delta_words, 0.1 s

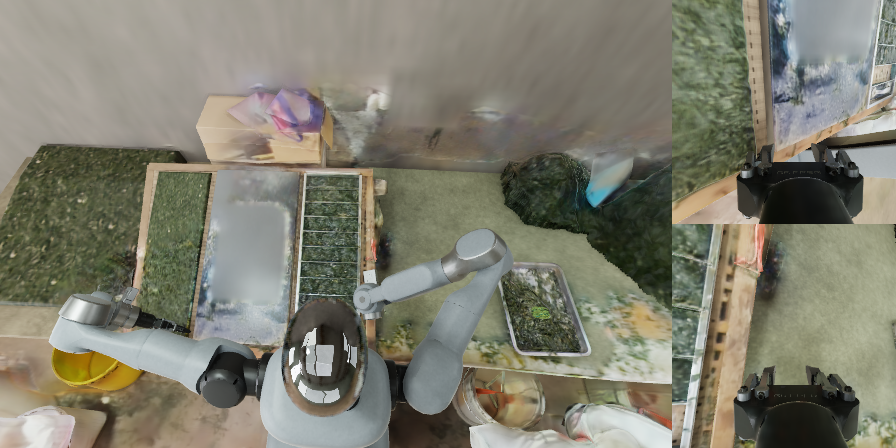R 221 1249 479, 39 85 36, 91 -42 0, 43. L -534 1292 359, 66 75 -2, 73 -64 -25, 53. Camera 1388, 1 84 54, 100 -1 0

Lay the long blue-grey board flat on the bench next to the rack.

R left 29 up 6 away 3 ccw 1 tipleft 1 open 3 L right 0 tipaway 0 open 1
